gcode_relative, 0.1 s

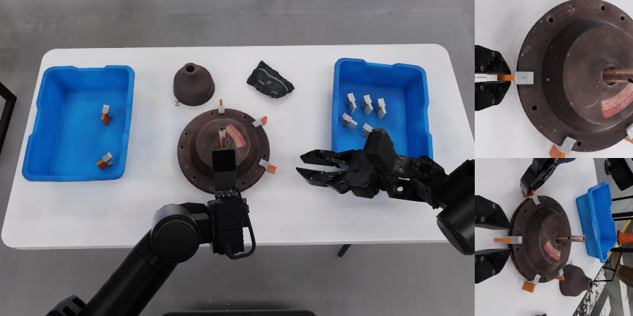R 424 -148 135, 35 76 -55, 91 -41 0, 25. L 366 24 41, 40 2 -92, 5 -100 1, 7. Camera 147 5 864, 38 -1 -93, -1 -100 0

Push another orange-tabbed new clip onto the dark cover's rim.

T1 G91 G1 X0.0 Y0.0 Z0.0 A0.0 B0.0 C0.0 S25.2
T2 G91 G1 X0.0 Y0.0 Z0.0 A0.0 B0.0 C0.0 S25.0
